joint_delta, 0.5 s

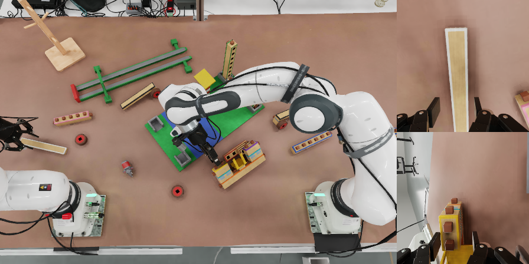R joints 37 60 37 -75 -5 77 -51, 146 -47 72, -62 -53 -57, 48 31 -82, 50. L joints 1 -4 45 -158 -5 142 -25, 242 745 63, -6 -25 -97, 97 -24 0, 51. Camera -87 15 1036, 35 1 -94, -1 -100 -1

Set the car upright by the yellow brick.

R499478509482492501500501 L500500500500500500500501
